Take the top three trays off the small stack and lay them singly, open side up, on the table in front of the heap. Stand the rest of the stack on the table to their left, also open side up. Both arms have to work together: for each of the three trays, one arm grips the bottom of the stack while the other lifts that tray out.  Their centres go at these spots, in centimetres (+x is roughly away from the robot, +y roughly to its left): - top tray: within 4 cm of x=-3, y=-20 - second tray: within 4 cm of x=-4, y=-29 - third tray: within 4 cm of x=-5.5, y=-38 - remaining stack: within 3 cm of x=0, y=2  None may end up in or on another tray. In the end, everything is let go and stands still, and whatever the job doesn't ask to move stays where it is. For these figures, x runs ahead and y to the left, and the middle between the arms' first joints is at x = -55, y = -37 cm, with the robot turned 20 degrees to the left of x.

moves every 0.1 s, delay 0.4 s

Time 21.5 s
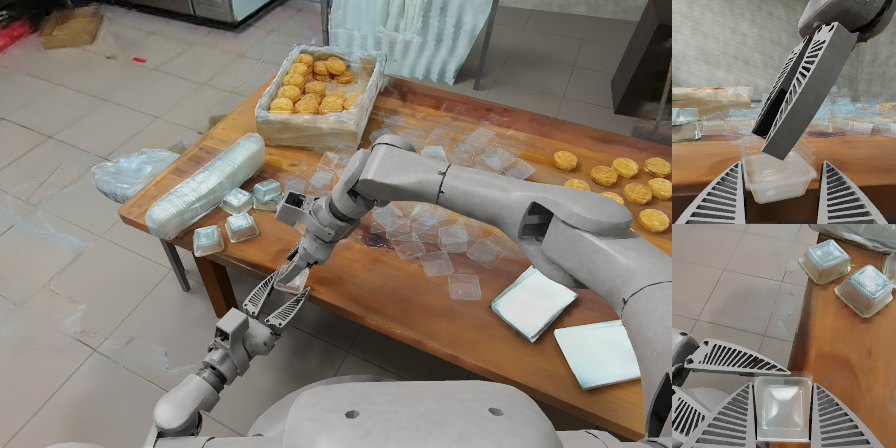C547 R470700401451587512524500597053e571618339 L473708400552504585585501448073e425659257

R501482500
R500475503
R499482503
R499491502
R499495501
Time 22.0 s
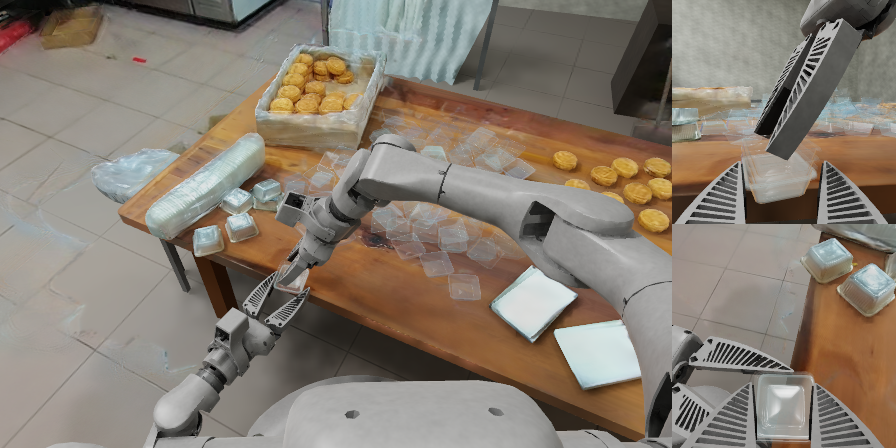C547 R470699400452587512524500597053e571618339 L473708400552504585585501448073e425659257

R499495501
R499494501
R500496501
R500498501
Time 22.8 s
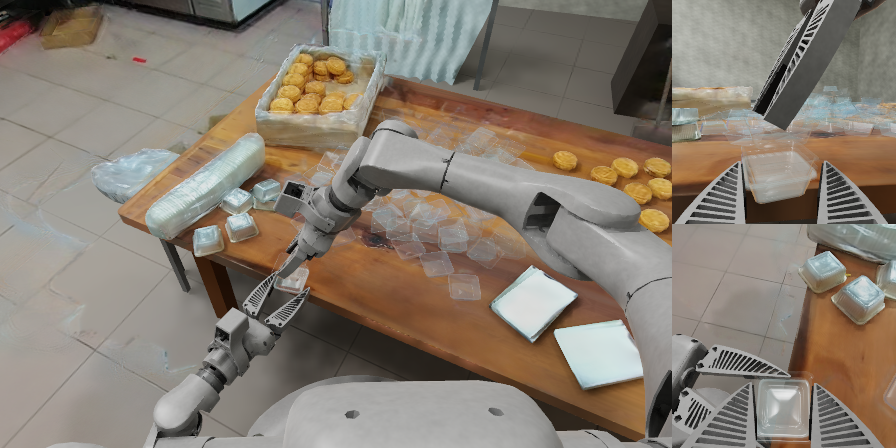C547 R470694401452587512524500597053e572616340 L473708400552504585585501448073e425659257

R515500500500503500500
R530500499500506500500
R525505498499504499500
R526508497499504499500
R531507496500506500500
R538508496499507500500
R538511495499507499500
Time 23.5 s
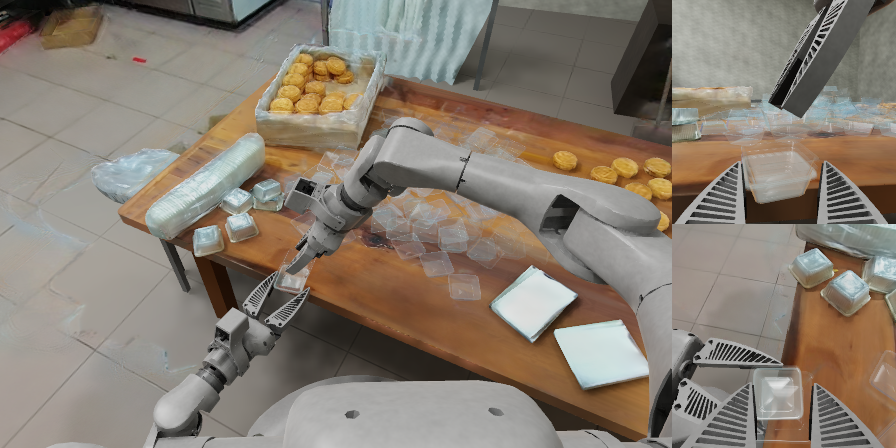C547 R476692402452586515528499596053e578617339 L473708400552504585585501448073e425659257

R539512497500507499500
R537513495499506500500e530503486
R534516496499504500500e528499487
R528515499
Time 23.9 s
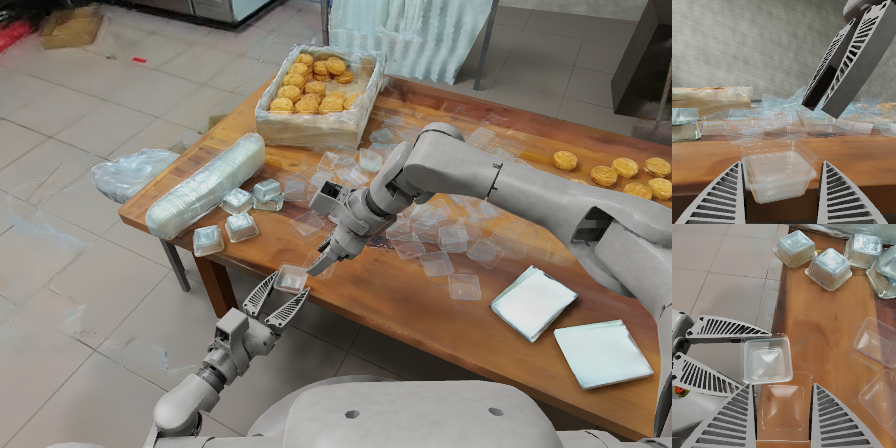C547 R488693401453586519536499593053e587619335 L473708400552504585585501448073e425659257

R521512499
R517512498
R509509498
R505510498
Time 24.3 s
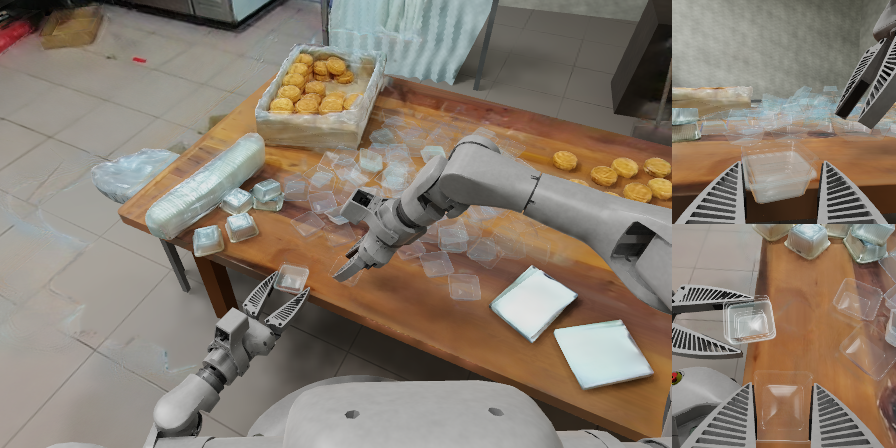C547 R502698400455587521543500590053e597620330 L473708400552504585585501448073e425659257

R503512497
R504513497
R504512498
R504511498
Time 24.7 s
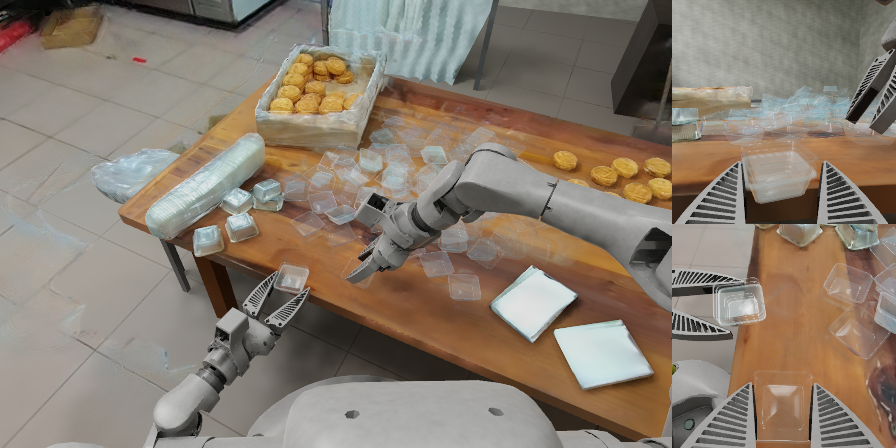C547 R508700401455586522543499590053e602620328 L473708400552504585585501448073e425659257

R503510498
R503510498
R503510497
R502509497
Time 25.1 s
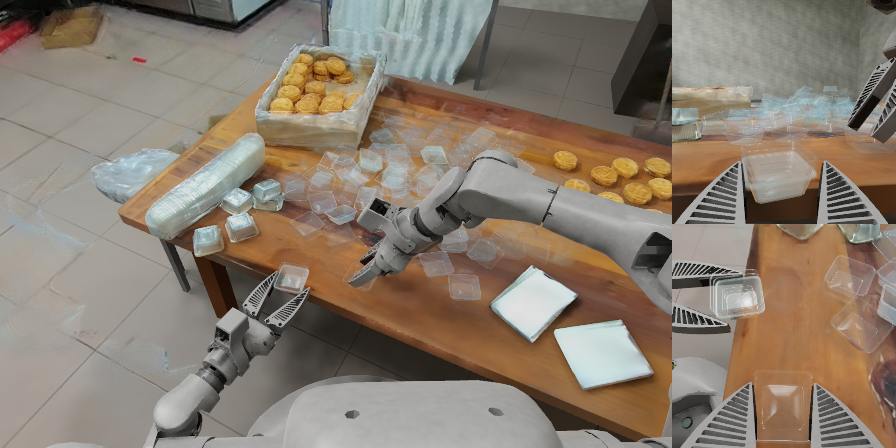C547 R509703401455586522543499590053e603621327 L473708400552504585585501448073e425659257

R501507498
R501505498
R500504498
R500504498
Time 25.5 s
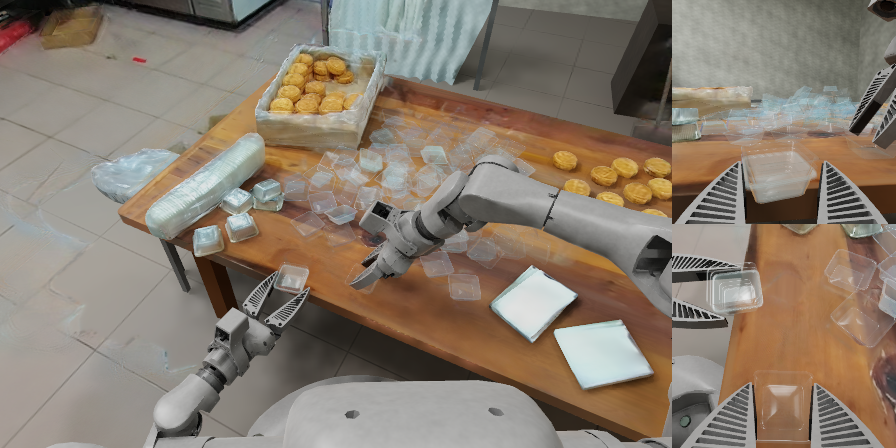C547 R510705401455586522543499590053e603622326 L473708400552504585585501448073e425659257

R500504498
R500503498
R500502499
hold
hold
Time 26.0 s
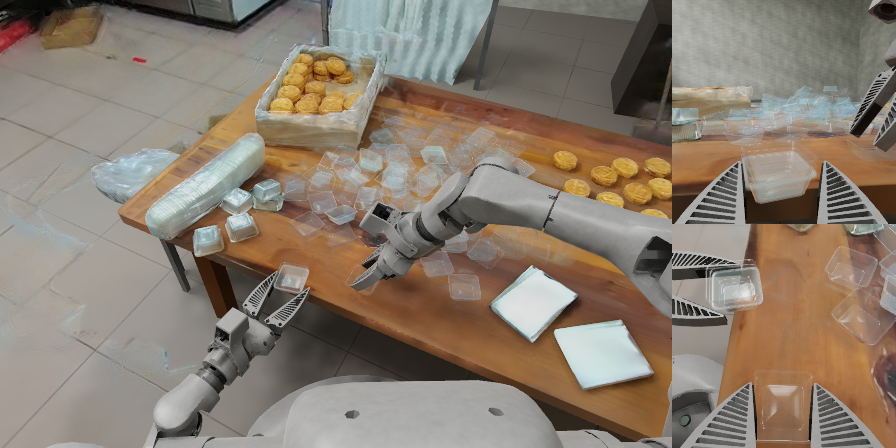C547 R510706400455587522543500590053e603622326 L473708400552504585585501448073e425659257

hold
R500501500500500500525
R500501500500500500525
R500500500500500500513
hold
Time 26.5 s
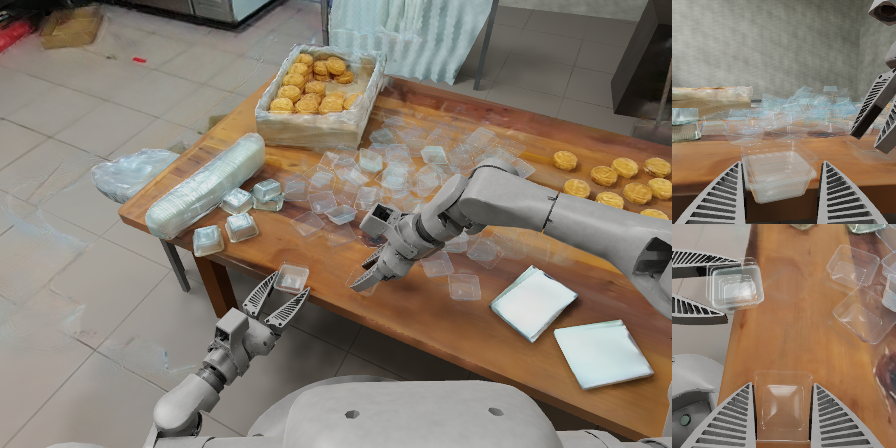C547 R510707400455587522543500590053e603622326 L473708400552504585585501448073e425659257

hold
hold
hold
R499491500
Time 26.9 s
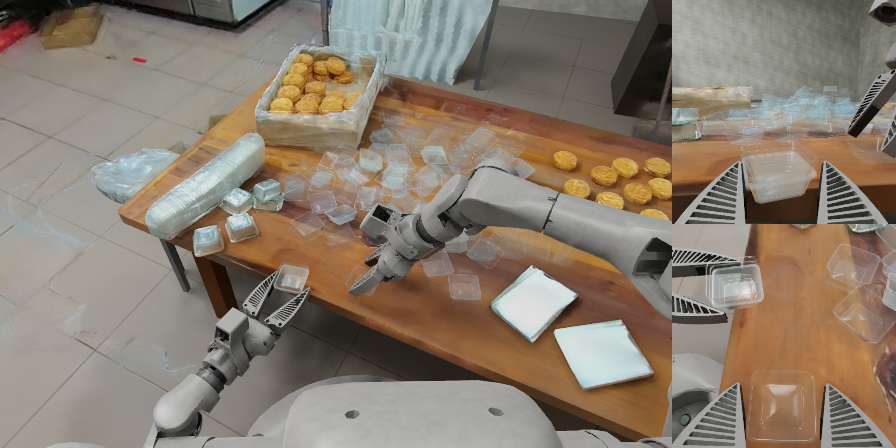C547 R510707400455587522543500590076e603622326 L473708400552504585585501448073e425659257

R498483500
R488474502
R479471504
R468477503500496500500
R464485503500493500500
R464489504501492500500
R476491504501495500500
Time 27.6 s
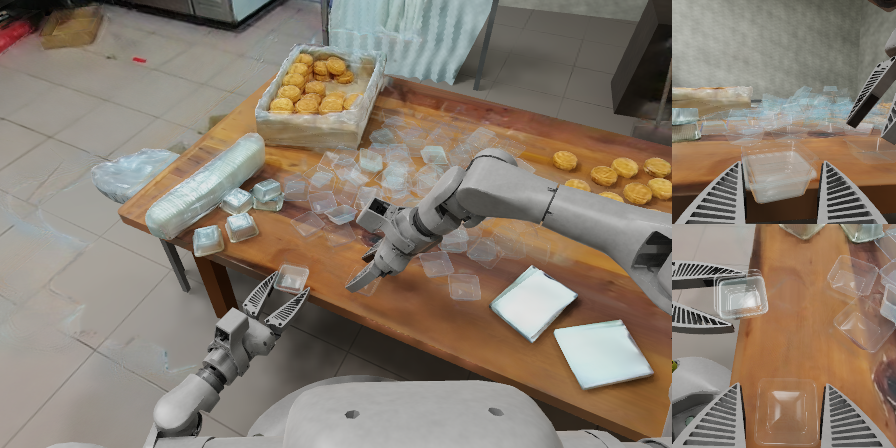C547 R507701400455587521543500590076e601621328 L473708400552504585585501448073e425659257

R475493504501495500500
R468498504500493500500
R461497504501492501500
R474495504501495501500
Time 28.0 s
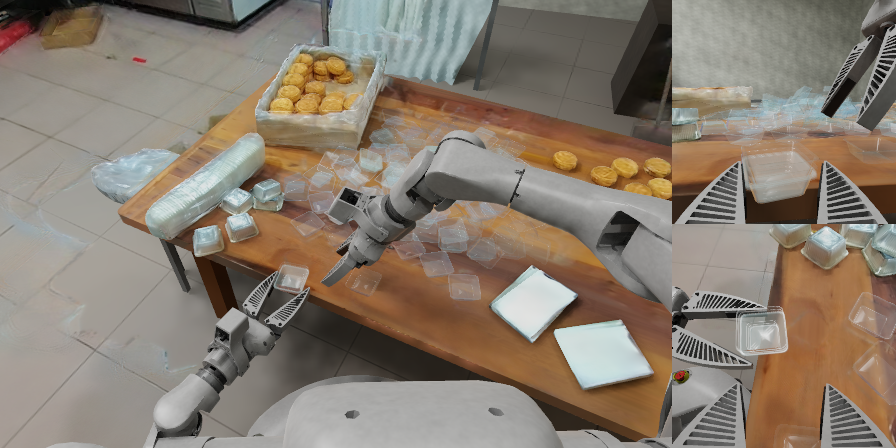C547 R494696400453587517535500594076e592618334 L473708400552504585585501448073e425659257

R478499502
R479503504
R478504502
R483504501
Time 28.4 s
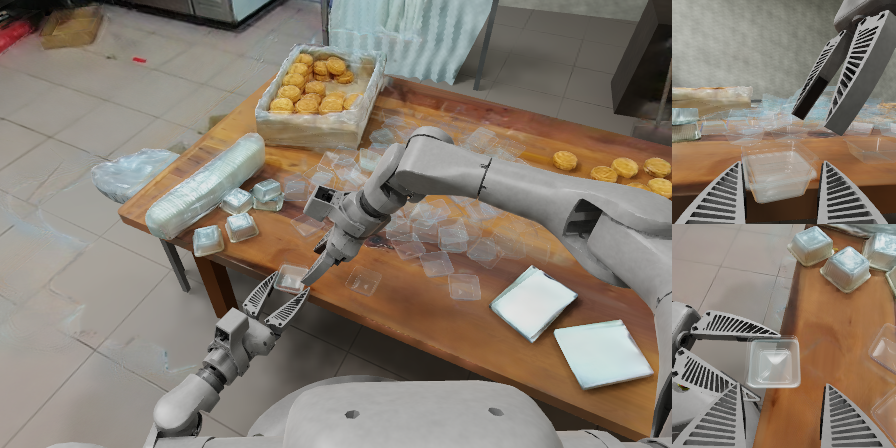C547 R483696400452587513527501596076e583616338 L473708400552504585585501448073e425659257

R489504500
R493506501
R496508501
R496507500
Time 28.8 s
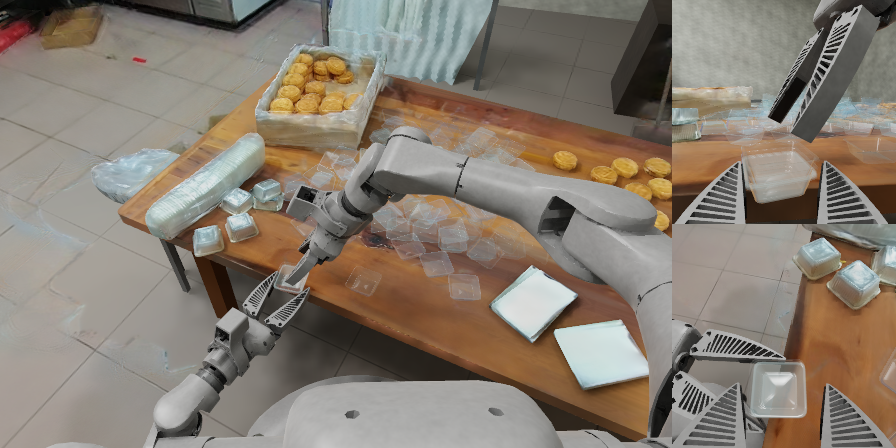C547 R475697401452587512526500597076e576617339 L473708400552504585585501448073e425659257

R497506501
R497506501
R497506500
R497506500
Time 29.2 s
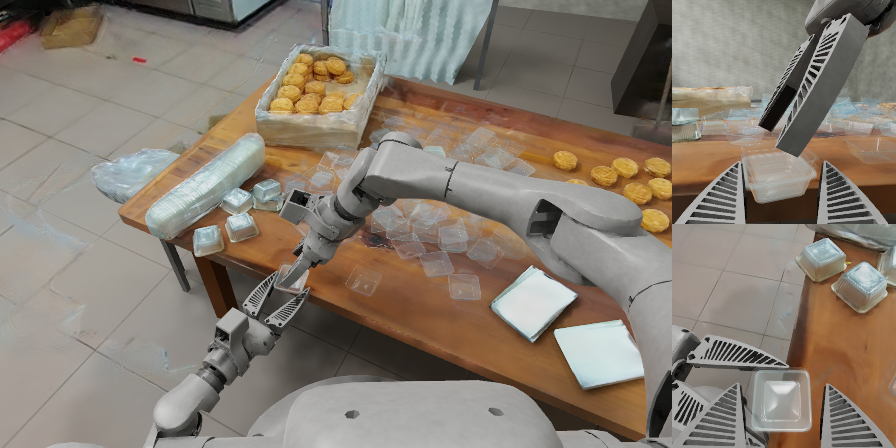C547 R472700401451587512526500597076e573618339 L473708400552504585585501448073e425659257

R498505501
R499502501
hold
hold
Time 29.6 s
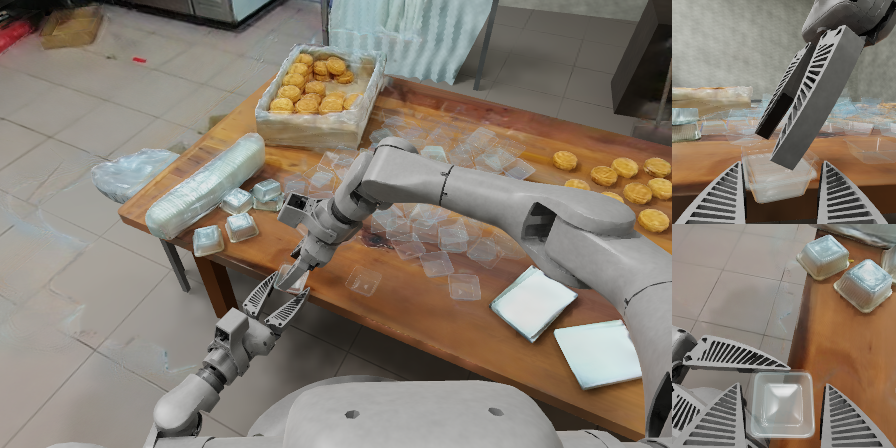C547 R471702401451587512526500597076e572619339 L473708400552504585585501448073e425659257

hold
R500500500500500500476
R500500500500500500476
R500500500500500500490
hold
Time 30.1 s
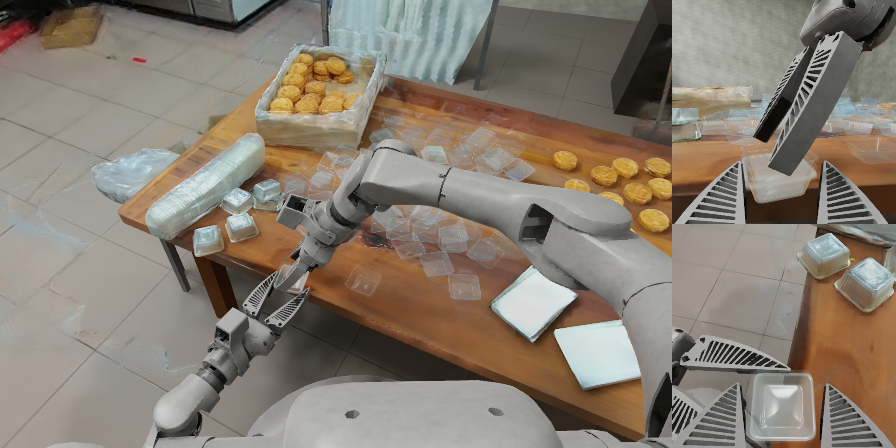C547 R470703401451587512526500597076e571619338 L473708400552504585585501448073e425659257

hold
hold
R501496500
R501490500
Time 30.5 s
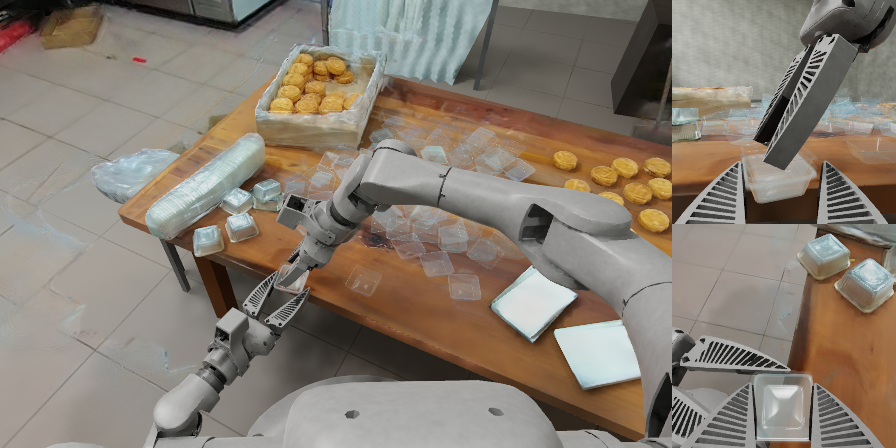C547 R470703401451586513526500597054e571619339 L473708400552504585585501448073e425659257

R501482500
R499475502
R499482502
R499491502
R499496501
R499496501
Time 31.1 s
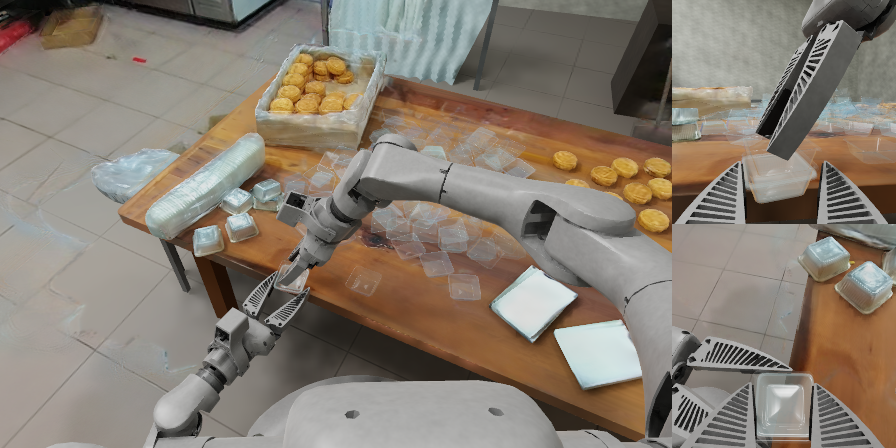C547 R471699401452587512525501597054e572618339 L473708400552504585585501448073e425659257

R499496501
R499496501
R500496501
R500498501
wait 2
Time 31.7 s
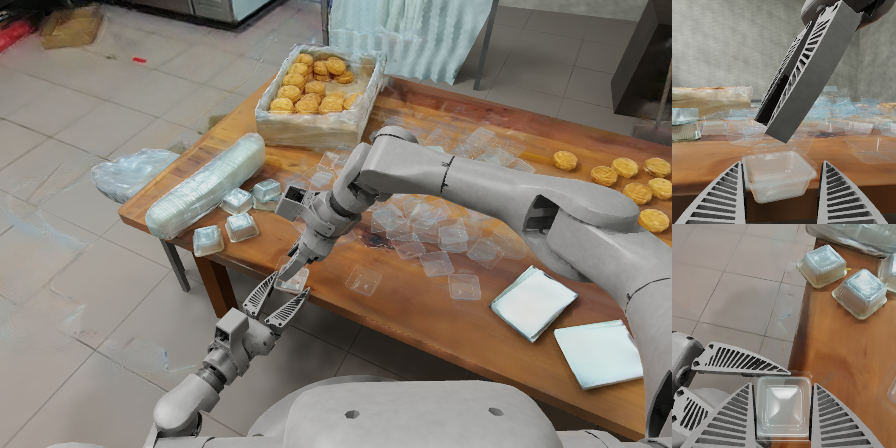C547 R471697401452587512525500597054e572616340 L473708400552504585585501448073e425659257

hold
R514498497500502500500
R529497494500503500500
R524503495
R525504494500503499500
R531502492500503500500
